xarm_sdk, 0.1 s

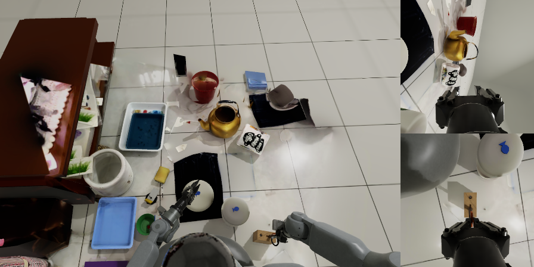R 193 -380 251, 1 2 -100, 98 -18 0, 5. L 443 -3 314, 77 -60 -21, 32 8 95, 36. Camera 66 -1 1542, 48 -2 -88, -4 -100 0
right.set_servo_cartesian([192.6, -380.0, 250.9, 179.9, -1.0, 79.5])
right.set_gripper_position(41)
left.set_servo_cartesian([443.5, -3.4, 313.9, 102.4, 14.6, 55.3])
left.set_gripper_position(315)

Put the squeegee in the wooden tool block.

right.set_servo_cartesian([193.5, -379.7, 245.0, 180.0, -1.0, 79.5])
right.set_gripper_position(0)
left.set_servo_cartesian([443.6, -3.4, 314.0, 102.4, 14.5, 55.3])
left.set_gripper_position(319)
